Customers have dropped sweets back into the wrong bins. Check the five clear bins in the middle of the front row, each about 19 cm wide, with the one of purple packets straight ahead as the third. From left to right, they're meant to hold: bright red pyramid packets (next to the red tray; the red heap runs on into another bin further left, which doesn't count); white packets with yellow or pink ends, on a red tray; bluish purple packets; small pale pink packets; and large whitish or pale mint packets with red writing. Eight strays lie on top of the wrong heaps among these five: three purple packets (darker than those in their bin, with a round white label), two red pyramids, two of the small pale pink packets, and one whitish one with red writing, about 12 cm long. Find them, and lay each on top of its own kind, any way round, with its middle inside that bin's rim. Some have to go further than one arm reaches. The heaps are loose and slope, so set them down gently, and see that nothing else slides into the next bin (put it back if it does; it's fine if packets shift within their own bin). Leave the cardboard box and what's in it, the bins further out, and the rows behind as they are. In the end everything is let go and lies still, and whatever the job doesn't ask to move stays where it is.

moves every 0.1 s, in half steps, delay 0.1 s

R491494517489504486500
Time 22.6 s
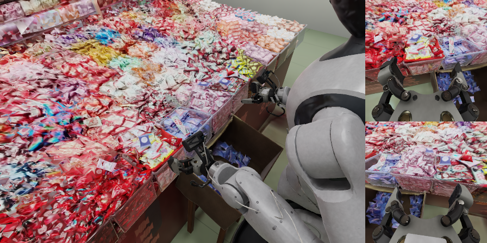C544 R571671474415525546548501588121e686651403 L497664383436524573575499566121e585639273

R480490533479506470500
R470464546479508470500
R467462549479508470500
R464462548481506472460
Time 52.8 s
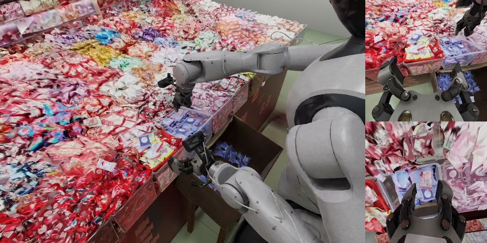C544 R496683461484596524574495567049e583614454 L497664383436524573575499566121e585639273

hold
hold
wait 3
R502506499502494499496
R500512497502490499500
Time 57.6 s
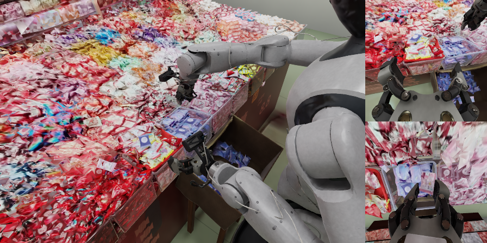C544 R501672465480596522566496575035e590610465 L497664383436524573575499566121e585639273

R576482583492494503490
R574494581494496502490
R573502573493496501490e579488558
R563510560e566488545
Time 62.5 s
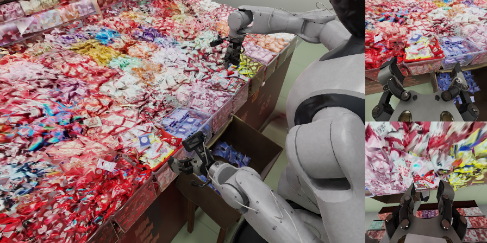C544 R561666524491599506574502567056e637598491 L497664383436524573575499566121e585639273

R503496508
R498498504
hold
hold
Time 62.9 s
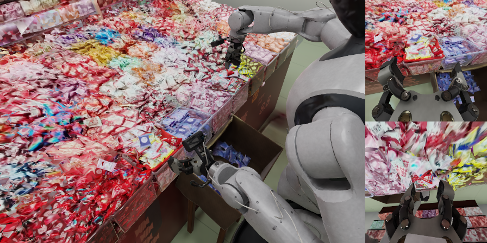C544 R561666525492599507574501567056e637597491 L497664383436524573575499566121e585639273

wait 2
R498506501500496503495
R498512501498492507494
R503516500495492507500
R503514500495496504500
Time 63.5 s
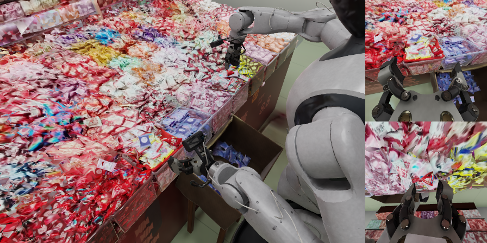C544 R560667525489599506571504570051e638597491 L497664383436524573575499566121e585639273

R501514502
R501514502e500490500
R502516499e498488501
R501514502
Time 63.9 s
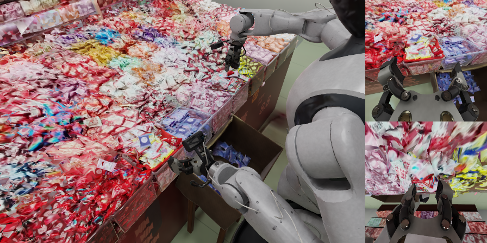C544 R561670525487599504571506571050e638598491 L497664383436524573575499566121e585639273

R500514500
R499516498
R502518499
R502518499
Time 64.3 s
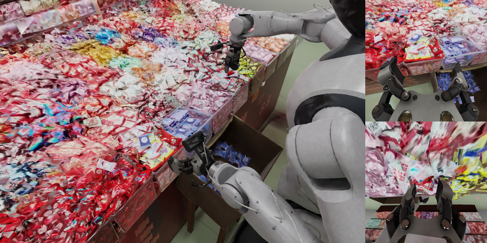C544 R560673526487599504571506571050e638598491 L497664383436524573575499566121e585639273

R502518499
R502520496
R502520496e497494500
R500500500
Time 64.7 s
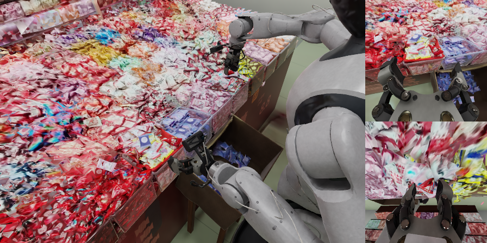C544 R560675526486599504571507570050e637598491 L497664383436524573575499566121e585639273

R500500500500500500500
hold
hold
R503504498
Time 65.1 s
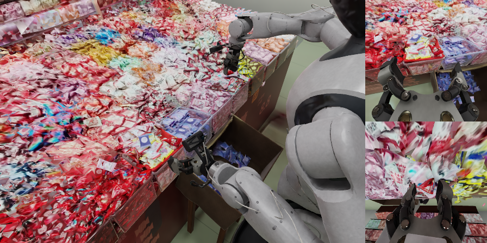C544 R559675526486599504570507571050e637597491 L497664383436524573575499566121e585639273

R503504498
R502502499500500500460
R502502499500500500460
R502502499500500500461
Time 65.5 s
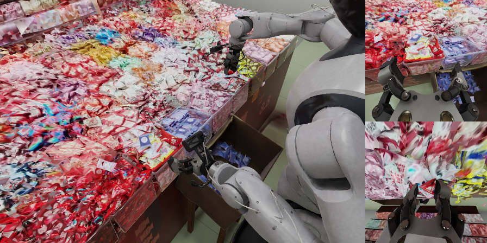C544 R559675526486599504571507570038e637597491 L497664383436524573575499566121e585639273

R502500499499500498463
R502500499499500498464
R500500500500500500464
R500488500
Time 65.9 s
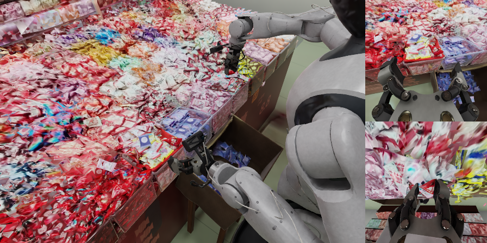C544 R560675525486599504571507570037e637597491 L497664383436524573575499566121e585639273

R500478500
R501460504
R501448507e504468499
R499462506e503474500
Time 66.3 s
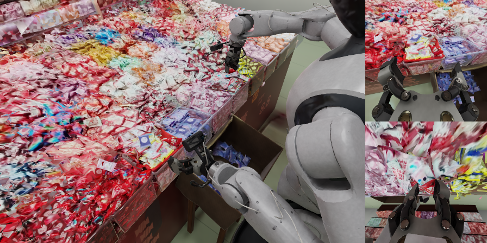C544 R560671525486599503571507570037e637595491 L497664383436524573575499566121e585639273

R499482506
R500496503
R500496503
R500496503
R500496503
R500496503
hold
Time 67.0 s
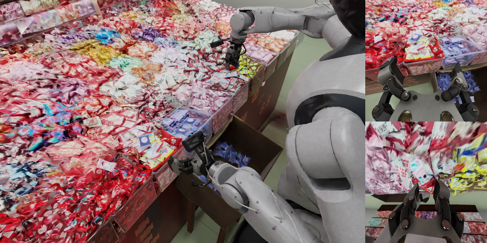C544 R560667525486599504571507570037e638593491 L497664383436524573575499566121e585639273

hold
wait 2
R491476492
R482454484
R453454456501498504490
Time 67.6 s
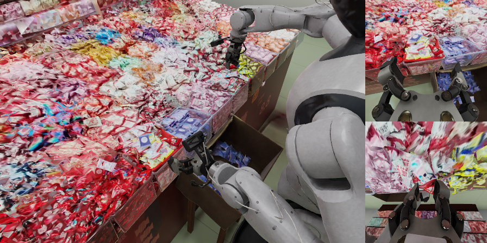C544 R560665525487599504571507570037e637592491 L497664383436524573575499566121e585639273

R431466435501496507490
R415486414498494507490
R409498411498496507490
R410510405497494505490
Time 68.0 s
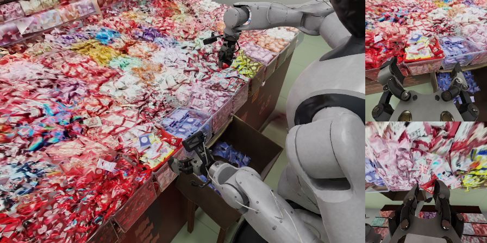C544 R544659511482598504571510570037e630590490 L497664383436524573575499566121e585639273

R412514404498494504490
R410514405499496506490
R410514405498496507490
R413514406497496505490
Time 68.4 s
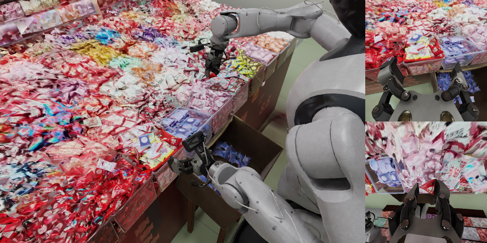C544 R527661493478598503569513571037e617592486 L497664383436524573575499566121e585639273

R412516404497496505490
R410514405497496505490
R412514404497496505490
R412516404499496506490
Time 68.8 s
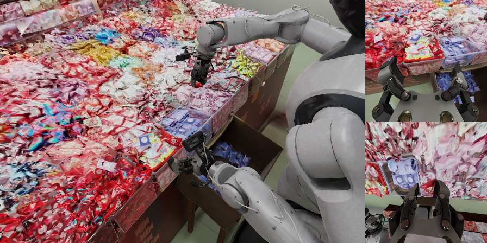C544 R509664476475597501567517572037e602595478 L497664383436524573575499566121e585639273

R413520403498496504490
R419534411497496505490
R426544419497498505490e437546427
R452558439
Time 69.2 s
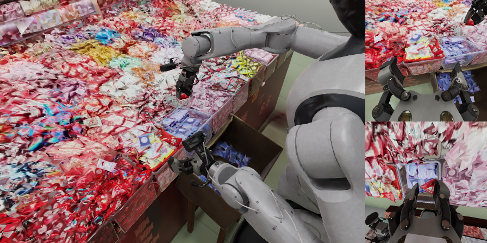C544 R495668462471596501565519573037e590600468 L497664383436524573575499566121e585639273

R469566451
R484562477
R496552488
R501530494
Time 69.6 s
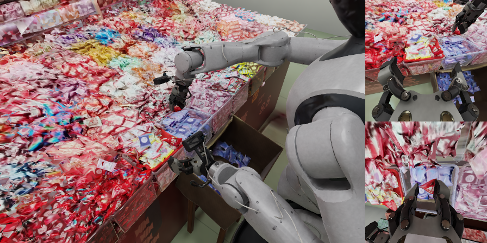C544 R489680455471596500565520573037e584607458 L497664383436524573575499566121e585639273

R500514497
hold
hold
hold
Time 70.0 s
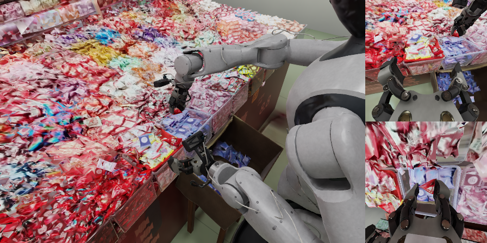C544 R489682455471596500565520573037e583609457 L497664383436524573575499566121e585639273

hold
hold
R500506500
R500512500
